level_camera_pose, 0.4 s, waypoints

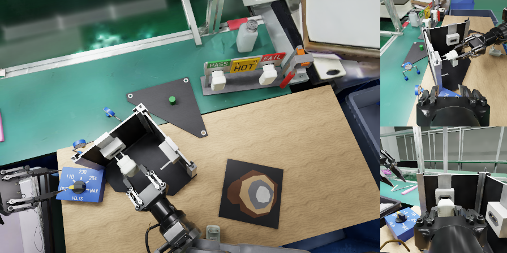R -161 640 81, -65 25 72, 73 -2 68, 39. L -317 592 44, 65 70 28, 39 0 -92, 48. Camera 768, 0 96 29, 100 0 0
R460660270435525572573498568039 L421648261565570528539500408048

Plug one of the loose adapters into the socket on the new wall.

R459660271435525571574499568000
